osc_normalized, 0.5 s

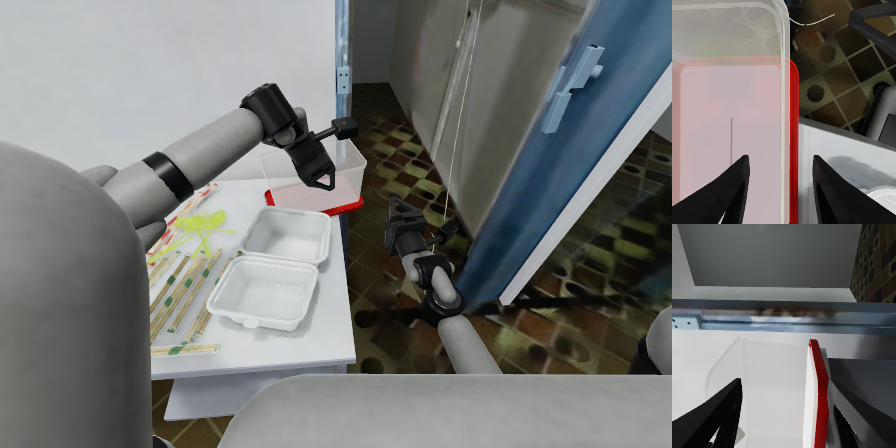R 565 -65 42, 97 23 6, 6 2 -100, 51. L 588 84 107, 23 -40 -89, -93 -35 -8, 39. Base. Camera 64 58 510, 70 1 -72, 1 -100 -1

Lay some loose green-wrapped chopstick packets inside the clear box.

[0.000, 0.000, 0.000, 0.000, 0.000, 0.000, -0.16, -0.011, -0.005, 0.366, -0.006, -0.046, -0.031, 0.10, 0.000, 0.000, -0.002]
